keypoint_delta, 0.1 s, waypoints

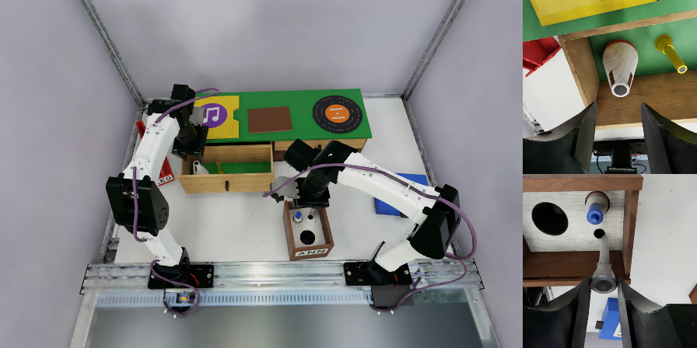R 138 793 353, -18 98 -1, -10 -1 100, 27. L -235 779 511, 2 97 25, 99 2 -14, 45. Camera 956, -2 87 50, 100 2 0

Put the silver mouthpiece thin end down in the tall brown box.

R501499499498500523504501470 L500500500505499502495499500
